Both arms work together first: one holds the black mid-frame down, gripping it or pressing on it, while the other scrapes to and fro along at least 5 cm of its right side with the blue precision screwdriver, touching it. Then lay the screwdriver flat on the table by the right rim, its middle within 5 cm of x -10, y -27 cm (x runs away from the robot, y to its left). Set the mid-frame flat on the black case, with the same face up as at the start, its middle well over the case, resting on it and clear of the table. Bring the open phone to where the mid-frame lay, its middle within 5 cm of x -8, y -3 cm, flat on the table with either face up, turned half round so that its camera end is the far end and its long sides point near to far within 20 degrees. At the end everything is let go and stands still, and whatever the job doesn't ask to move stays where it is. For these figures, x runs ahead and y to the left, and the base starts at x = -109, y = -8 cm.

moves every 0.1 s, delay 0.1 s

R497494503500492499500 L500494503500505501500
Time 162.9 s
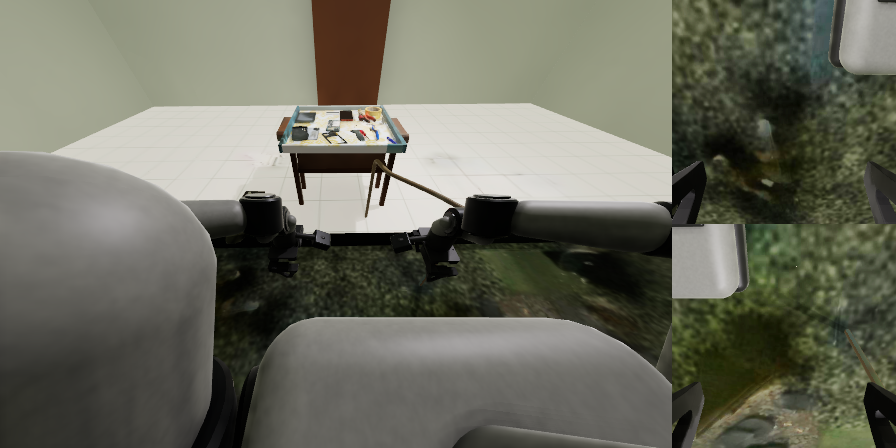C546 R556614324500600499500501600089e611525272 L464614327498600501501501400089e411527273

R496488507501485497500 L498489507500509502500
R497484509502482495500 L498484510501512502500
R497483511502482495500 L497484510501512502500
R496484509501481496500e492479501 L495485510501511503500e505480496
R496484510502481496500e491479500 L495485510501511503500e506480496
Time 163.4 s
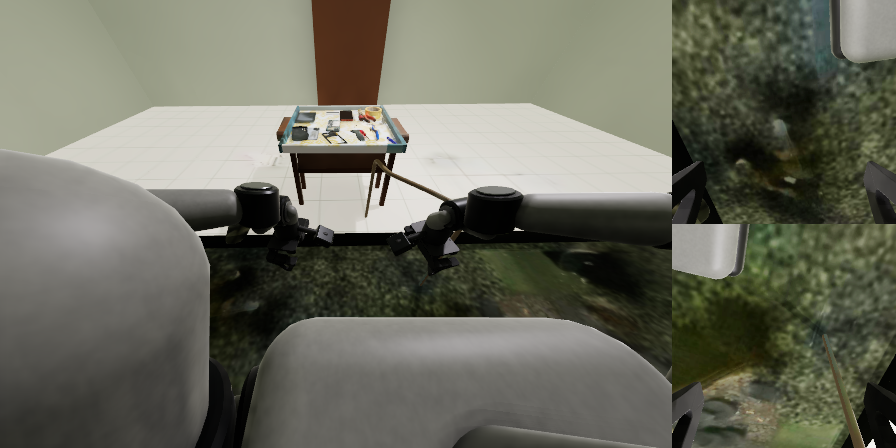C546 R553609326504600500473501596089e610522271 L466608329497600501484500401089e411523272

R496482512503482496500 L497483512502511502500
R495480514504481496500 L499483511502512502500
R497483511503482495500 L496484510501512503500
R498483512504482496500 L495483512502511503500
R497483512504482496500e494486498 L495483513502511502500
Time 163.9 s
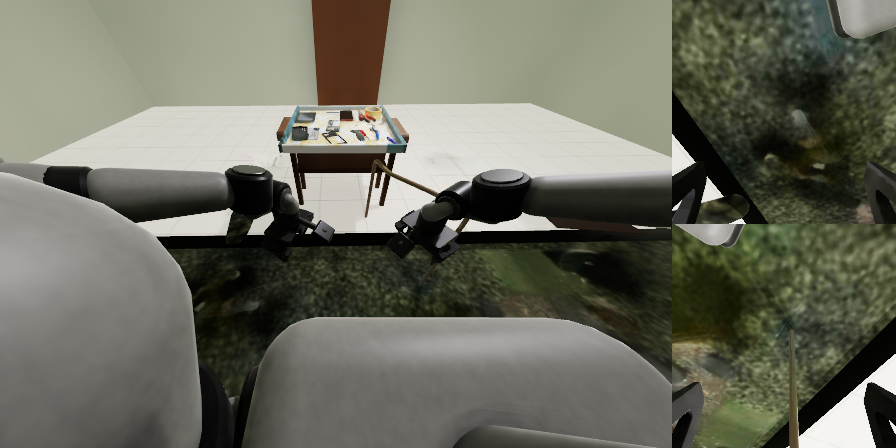C546 R549601329508600505439501579089e607514271 L467601332495600502461500408089e413516270

R498483511504482496500e493485498 L495484512502511502500e504486496
R496483512504482496500 L494483512502511503500e505486496
R494483512504481497500 L497482510502511502500
R495483512505482497500 L501484509501512502500
R496482512505482497500 L497484511502511502500
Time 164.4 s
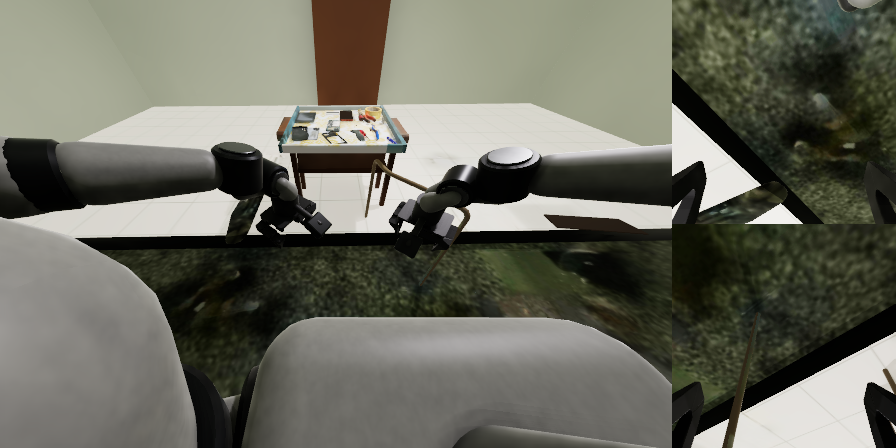C546 R546595332509599512418501558089e605510270 L466594335493600505445500416089e414511268

R496483512505482498500 L496484511502511502500
R497483513505482498500 L496483511502511502500
R495483512505482499500 L494483511502511503500
R495483513505482499500 L494483511502511503500
R494483513506482499500e495491501 L495483510502511502500
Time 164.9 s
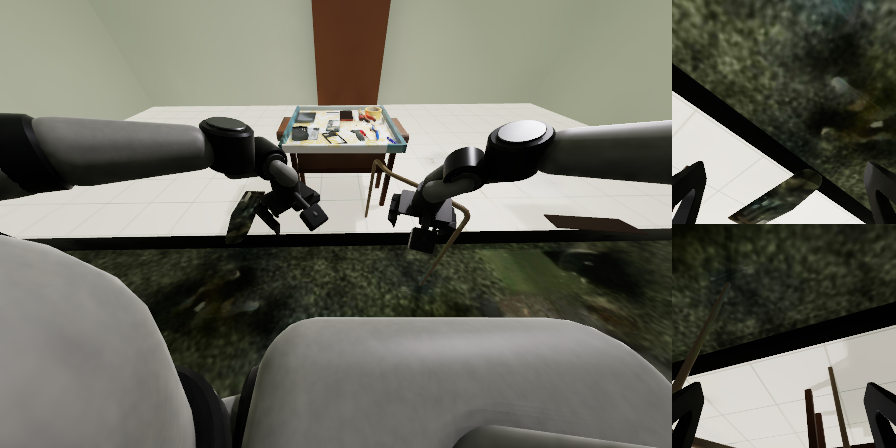C546 R544588335506598520404500528089e605508270 L468587339493599508429501430089e414510268

R494483512506481499500e495492502 L496484511502511502500
R493483511505481499500 L496484510502511502500
R493483511505482500500 L496484510502511502500
R493484511505482501500 L497483510503512502500
R493484510504482501500 L497483511503512502500
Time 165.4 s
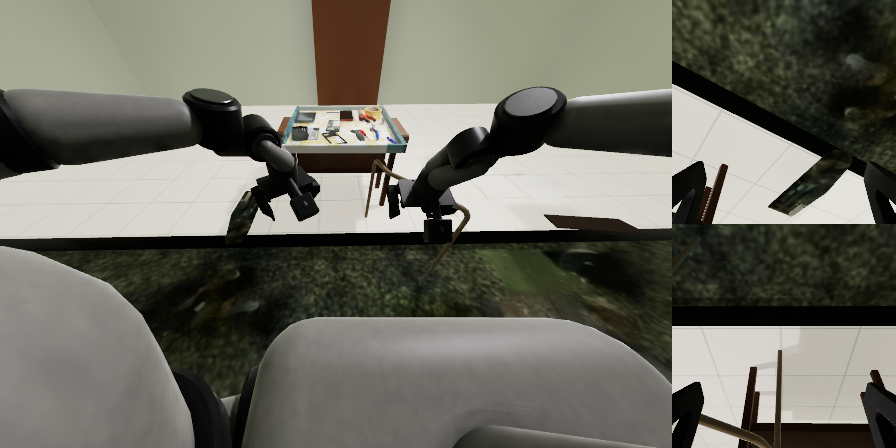C546 R540580340497596528400499491089e603506271 L467578342494599512415501448089e415508268

R493484511504482500500 L497483511502512502500
R493484510505481500500 L497484511502511502500
R495490507503489501500 L497490507502506501500
R499497504 L498496503
R500501502 L497499502
